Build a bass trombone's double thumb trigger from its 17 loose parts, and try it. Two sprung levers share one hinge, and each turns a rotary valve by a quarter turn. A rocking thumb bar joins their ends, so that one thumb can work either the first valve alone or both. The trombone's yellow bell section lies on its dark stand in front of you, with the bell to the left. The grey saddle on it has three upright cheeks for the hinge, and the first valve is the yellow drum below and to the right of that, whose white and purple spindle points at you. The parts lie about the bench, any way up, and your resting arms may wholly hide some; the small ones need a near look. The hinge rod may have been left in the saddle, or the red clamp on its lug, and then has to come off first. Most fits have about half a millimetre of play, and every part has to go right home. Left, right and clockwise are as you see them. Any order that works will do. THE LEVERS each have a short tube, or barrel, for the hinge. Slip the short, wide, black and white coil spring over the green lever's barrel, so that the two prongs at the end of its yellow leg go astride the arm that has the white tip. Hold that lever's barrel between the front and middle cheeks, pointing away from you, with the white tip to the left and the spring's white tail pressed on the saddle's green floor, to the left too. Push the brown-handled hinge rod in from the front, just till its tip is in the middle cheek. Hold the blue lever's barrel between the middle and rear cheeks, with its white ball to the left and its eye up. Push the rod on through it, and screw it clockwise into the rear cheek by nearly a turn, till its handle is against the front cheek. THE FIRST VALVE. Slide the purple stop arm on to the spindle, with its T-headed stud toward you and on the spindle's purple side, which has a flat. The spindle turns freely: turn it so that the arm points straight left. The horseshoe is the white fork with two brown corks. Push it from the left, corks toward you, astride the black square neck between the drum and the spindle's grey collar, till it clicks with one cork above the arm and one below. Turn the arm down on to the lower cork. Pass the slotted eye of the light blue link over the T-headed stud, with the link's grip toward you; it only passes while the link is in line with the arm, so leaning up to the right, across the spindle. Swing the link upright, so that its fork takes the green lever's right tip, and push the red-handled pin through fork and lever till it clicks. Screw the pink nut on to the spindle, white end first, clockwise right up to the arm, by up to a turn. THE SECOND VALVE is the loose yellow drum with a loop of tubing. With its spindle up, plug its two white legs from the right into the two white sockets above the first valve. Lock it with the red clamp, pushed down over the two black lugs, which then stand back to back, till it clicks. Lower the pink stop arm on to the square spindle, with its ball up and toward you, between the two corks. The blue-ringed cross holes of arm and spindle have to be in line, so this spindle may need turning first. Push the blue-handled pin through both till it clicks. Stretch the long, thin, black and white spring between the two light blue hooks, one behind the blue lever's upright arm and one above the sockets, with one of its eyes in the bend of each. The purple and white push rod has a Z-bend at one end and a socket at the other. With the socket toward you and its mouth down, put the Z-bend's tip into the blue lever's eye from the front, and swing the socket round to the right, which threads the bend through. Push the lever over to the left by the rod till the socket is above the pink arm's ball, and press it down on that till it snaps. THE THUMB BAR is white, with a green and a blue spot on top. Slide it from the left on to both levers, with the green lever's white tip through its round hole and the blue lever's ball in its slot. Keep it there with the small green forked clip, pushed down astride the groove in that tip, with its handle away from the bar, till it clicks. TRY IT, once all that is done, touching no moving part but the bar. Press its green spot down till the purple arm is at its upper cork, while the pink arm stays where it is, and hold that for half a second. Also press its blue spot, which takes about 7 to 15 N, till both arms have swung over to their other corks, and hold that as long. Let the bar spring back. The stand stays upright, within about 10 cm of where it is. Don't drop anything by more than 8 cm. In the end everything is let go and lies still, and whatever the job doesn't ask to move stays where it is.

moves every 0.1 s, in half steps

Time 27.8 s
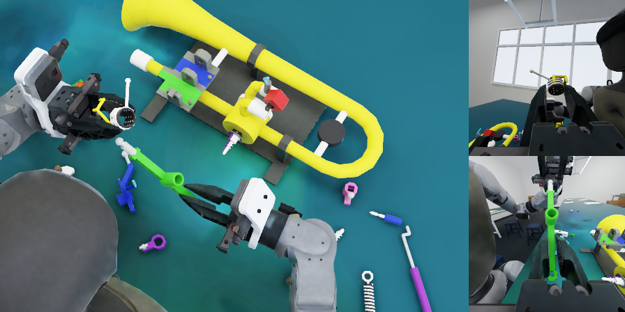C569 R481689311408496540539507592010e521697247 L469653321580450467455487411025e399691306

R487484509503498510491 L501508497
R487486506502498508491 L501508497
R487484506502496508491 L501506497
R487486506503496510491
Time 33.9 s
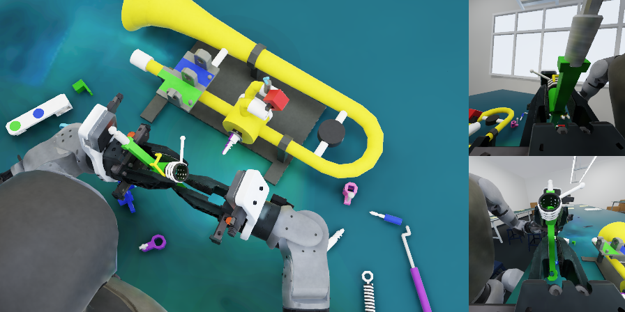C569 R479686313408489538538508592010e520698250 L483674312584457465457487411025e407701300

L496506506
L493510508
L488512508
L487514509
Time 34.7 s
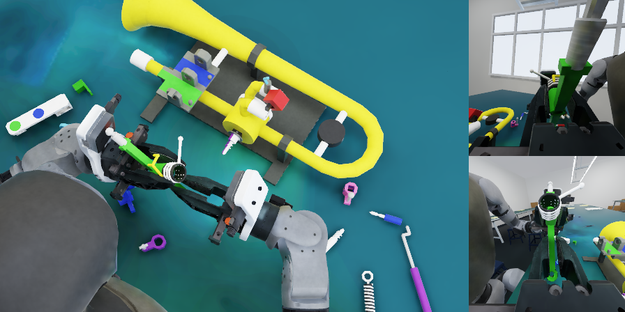C569 R478686313408490538537509593010e520698250 L482674312583457465456488411025e406701300

hold
L500504500
L500504500
L503502501
L505500502496496502490
L508498503496496500490
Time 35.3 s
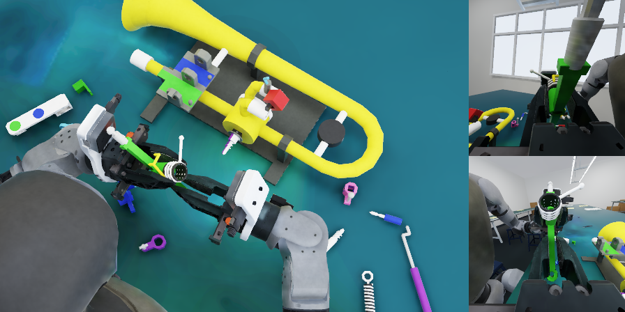C569 R479686313408489539538508592010e520698250 L482674312584457466457487410025e407701300

L508498503494496501490
L505500502
R497504499 L502500504
R497504499
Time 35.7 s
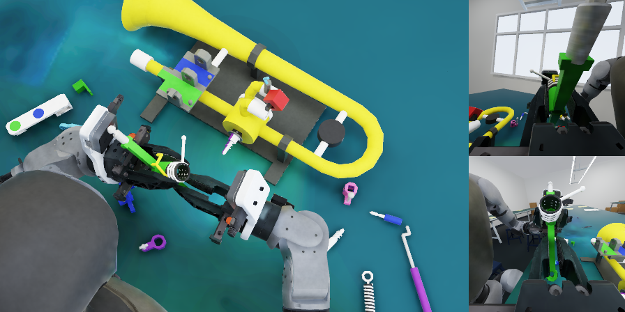C569 R479686313408489539538507592010e520698250 L483674313584457468458485410025e407701300

R497504499
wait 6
L499496503504502498490
L500494504507506496490
L498496505505506497490
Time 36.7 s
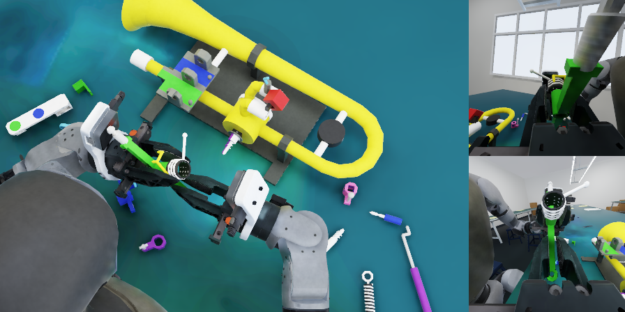C569 R479686313408489539538508592010e519698250 L483674313584457466457487411025e408701301

L497500504
L496502502
L496502500
L495504503
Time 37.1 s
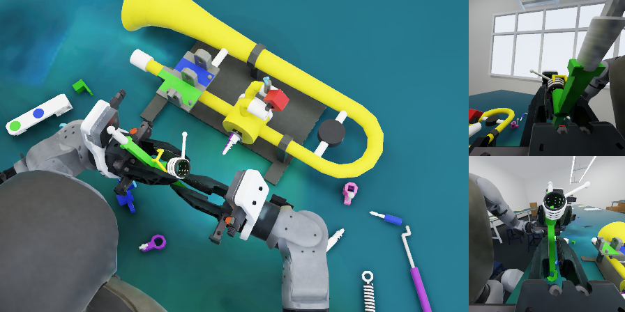C569 R479686313408489539538508592010e519698250 L483674314583457465456487411025e408701301

L495504503
L493506504
L490508503
L489510505
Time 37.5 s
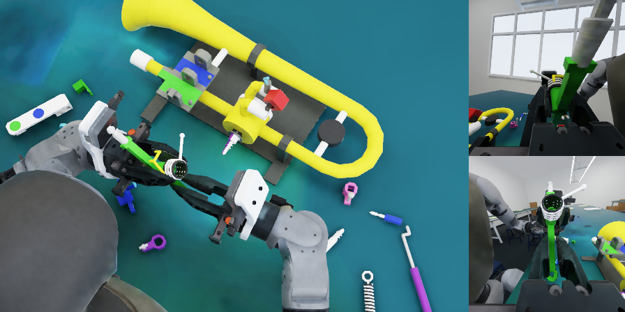C569 R479686313408490539538508592010e519698250 L482675314582456464455487412025e408701301

L487510506
L487510506
L487510506
L487510506
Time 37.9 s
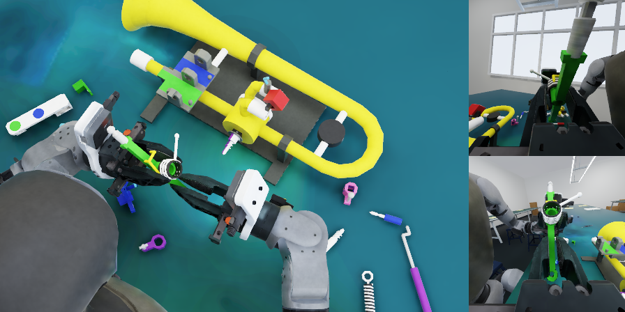C569 R479686313408490539538508592010e519698250 L480676314583456464455487412025e407701300

L488510508
L492506506
L494504505
L500500500500500500490
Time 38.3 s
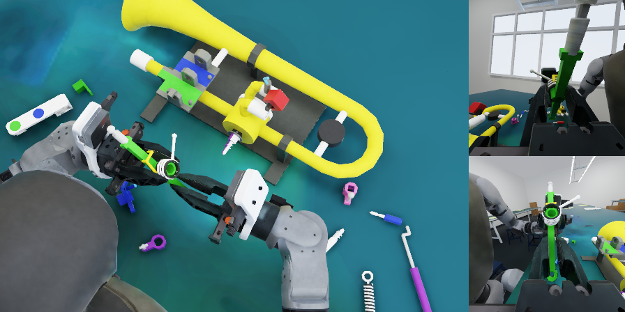C569 R479686313409490539538509592010e519698250 L479677314583456464455487412025e406701300

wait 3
L500500500500496500490
L501498497503492501490
L499500498503492501490
L496504500
